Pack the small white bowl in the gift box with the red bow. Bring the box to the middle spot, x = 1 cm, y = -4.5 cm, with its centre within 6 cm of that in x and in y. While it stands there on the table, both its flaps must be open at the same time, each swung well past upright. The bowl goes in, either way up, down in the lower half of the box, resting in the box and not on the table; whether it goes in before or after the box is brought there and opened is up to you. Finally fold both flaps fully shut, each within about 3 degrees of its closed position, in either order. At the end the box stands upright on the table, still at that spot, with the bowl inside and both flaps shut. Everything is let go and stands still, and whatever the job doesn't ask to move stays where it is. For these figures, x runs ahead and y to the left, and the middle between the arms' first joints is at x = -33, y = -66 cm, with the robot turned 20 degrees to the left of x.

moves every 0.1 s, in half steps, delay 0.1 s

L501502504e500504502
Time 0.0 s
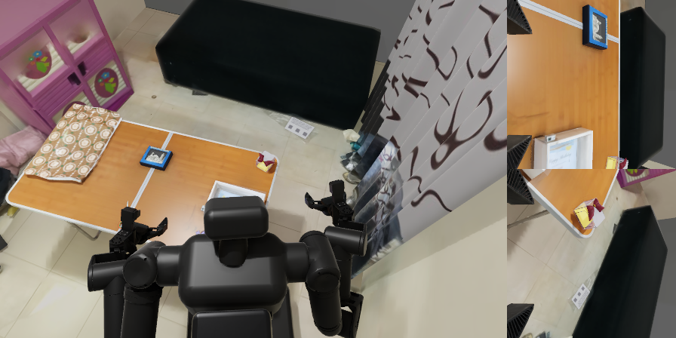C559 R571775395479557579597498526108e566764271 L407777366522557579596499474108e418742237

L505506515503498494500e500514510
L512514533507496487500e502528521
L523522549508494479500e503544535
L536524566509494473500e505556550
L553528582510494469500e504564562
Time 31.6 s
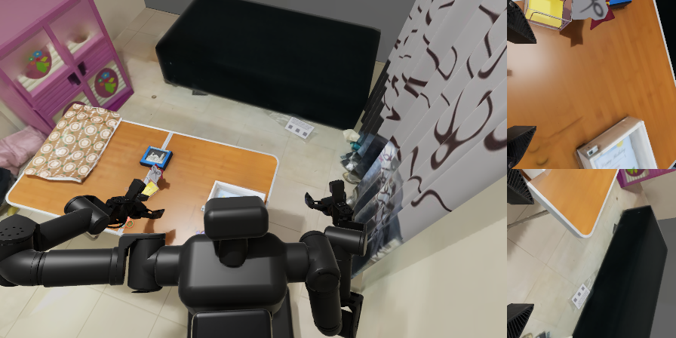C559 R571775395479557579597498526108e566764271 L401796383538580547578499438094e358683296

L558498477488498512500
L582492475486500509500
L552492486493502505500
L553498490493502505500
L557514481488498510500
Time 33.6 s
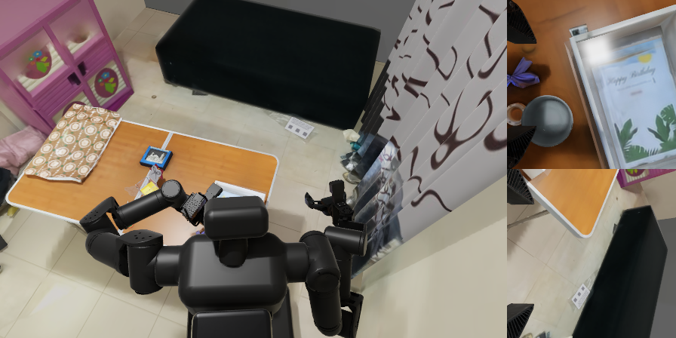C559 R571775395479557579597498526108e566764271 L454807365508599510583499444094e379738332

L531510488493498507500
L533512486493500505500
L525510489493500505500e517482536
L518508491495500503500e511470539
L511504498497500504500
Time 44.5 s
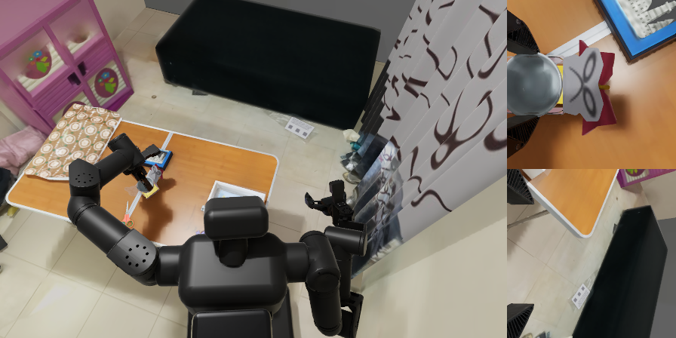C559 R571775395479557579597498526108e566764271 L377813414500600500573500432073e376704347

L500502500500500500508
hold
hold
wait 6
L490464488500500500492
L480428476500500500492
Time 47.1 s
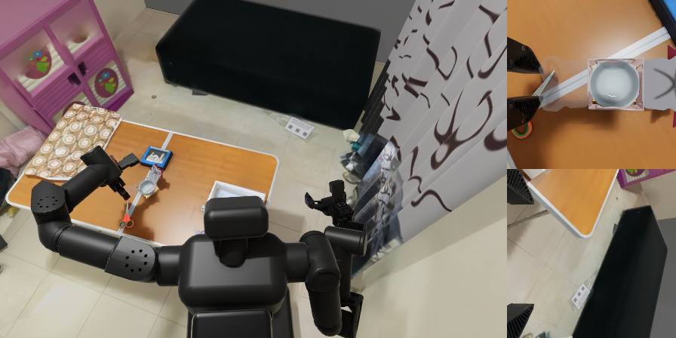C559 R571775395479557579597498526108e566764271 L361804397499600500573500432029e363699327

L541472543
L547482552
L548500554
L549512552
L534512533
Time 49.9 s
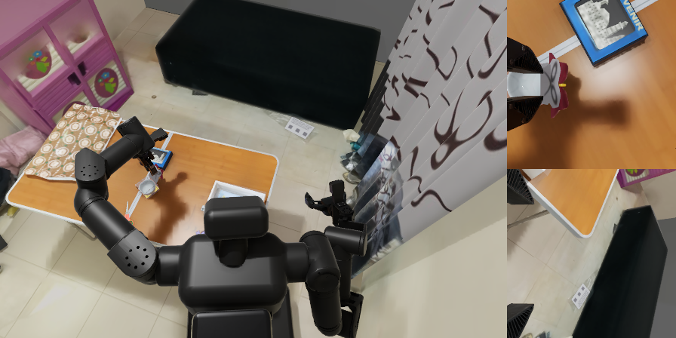C559 R571775395479557579597498526108e566764271 L387797424500600500573500432029e382700353

L541492549
L535522539
L526552532
L512546512
L492520490
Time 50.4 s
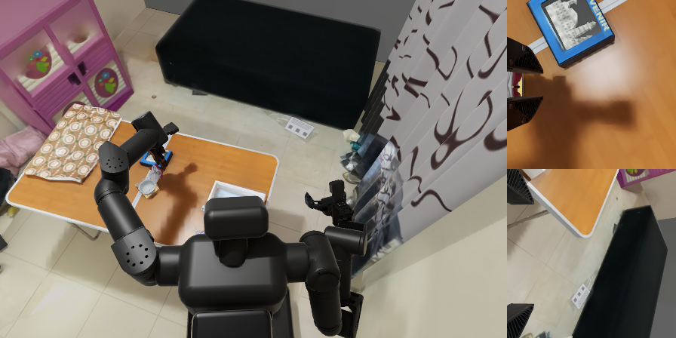C559 R571775395479557579597498526108e566764271 L396800435500600500573500432029e395704362

L476504477
L471490470
L477478471
L470476466e448490461
L461480458e444494454
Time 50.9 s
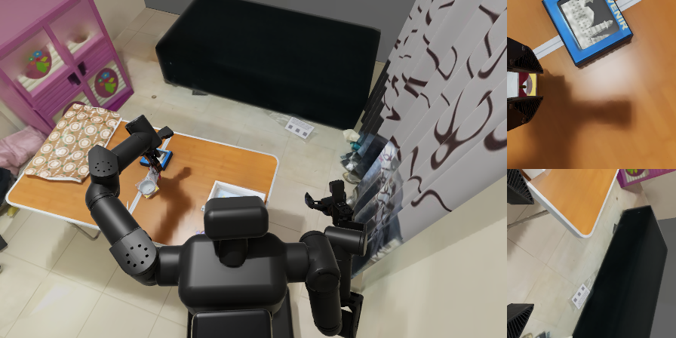C559 R571775395479557579597498526108e566764271 L391801429499600500573500432029e388703358

L459500451
L457514449
L468516463
L477528471
L484536479
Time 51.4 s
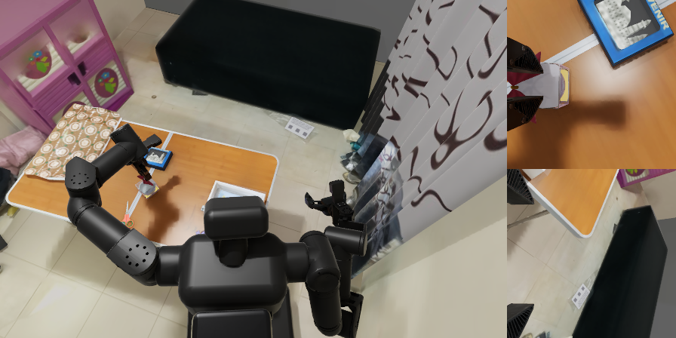C559 R571775395479557579597498526108e566764271 L380801418499600500573501432029e376703347

L484536477
L492530486
L497526493
L498516498
L500512498
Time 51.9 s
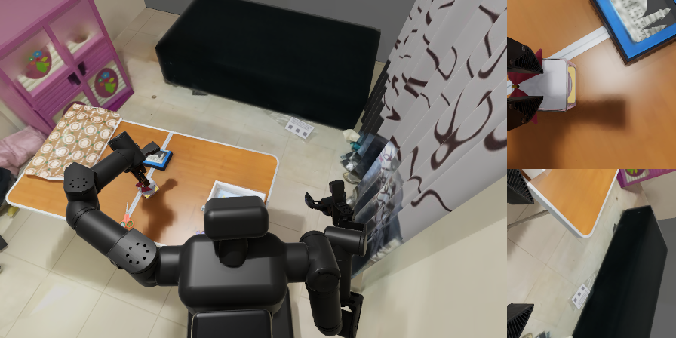C559 R571775395479557579597498526108e566764271 L377808414499600500573500432029e374706345

L502510500
L502508500
L502504500
L500490498
L499474496
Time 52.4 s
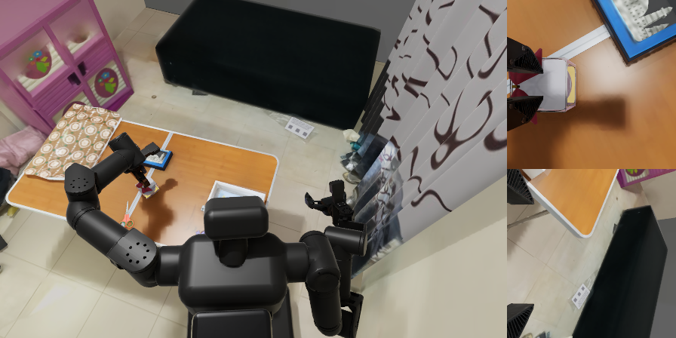C559 R571775395479557579597498526108e566764271 L377809414499600500573500432029e374706345

L498478500
L497492504
hold
hold
hold
L492490490512500488520
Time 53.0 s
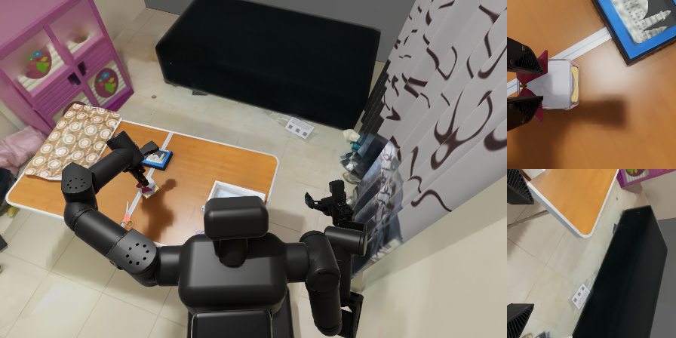C559 R571775395479557579597498526108e566764271 L377806414500600500573500432029e372705342

L481480480525500478520
L469474470527498475536
L479474471528500473527
L479474471528498473538
L475476471525498474527
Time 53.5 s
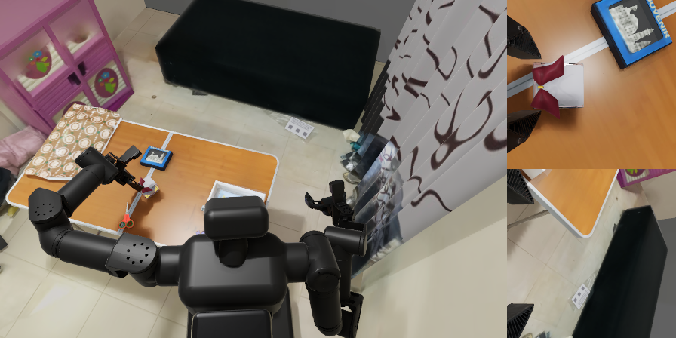C559 R571775395479557579597498526108e566764271 L372801409519596521573500432068e361703322

L485488481515500487517
L496498491503500496506
L508500500
hold
hold
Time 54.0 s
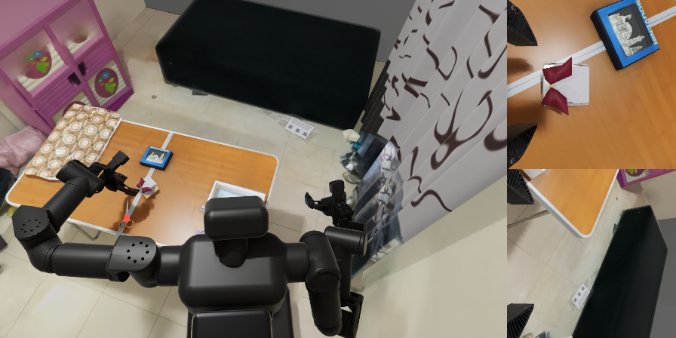C559 R571775395479557579597498526108e566764271 L370799406527592530573500432090e358703312

hold
hold
hold
hold
hold
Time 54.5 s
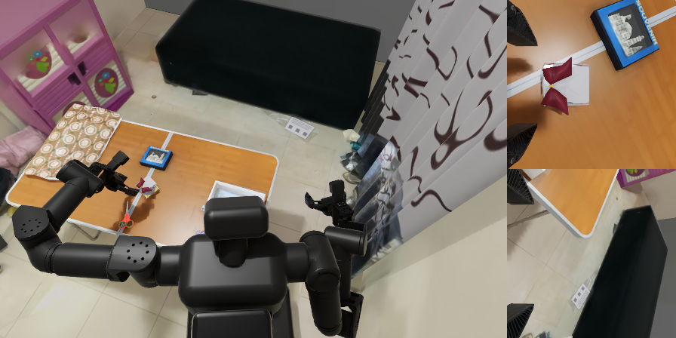C559 R571775395479557579597498526108e566764271 L370799406527592530573500432090e358703312

hold
hold
hold
hold
hold
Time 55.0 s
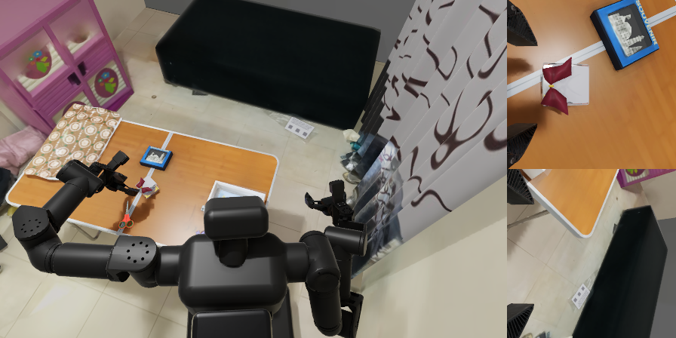C559 R571775395479557579597498526108e566764271 L370799406527592530573500432090e358703312

hold
hold
hold
hold
hold
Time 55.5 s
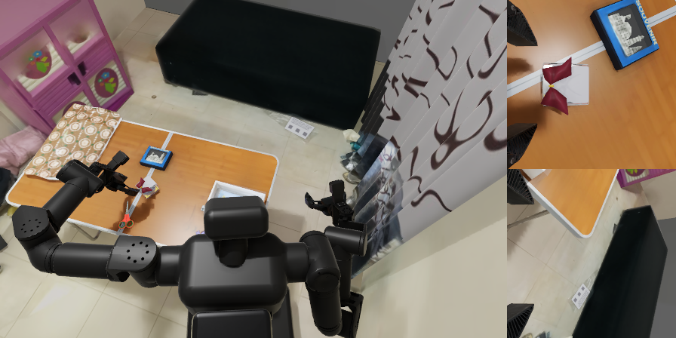C559 R571775395479557579597498526108e566764271 L370799406527592530573500432090e358703312

done
